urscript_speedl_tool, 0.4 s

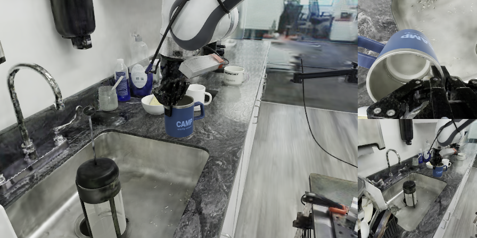R -26 316 676, -11 99 7, -65 -2 -76, 8. Camera 601, 0 45 89, 100 0 0

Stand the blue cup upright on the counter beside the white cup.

speedl(in_tool([-0.014, -0.147, -0.014, 0.00, 0.00, 0.00]), a=5)
rq_move(255)
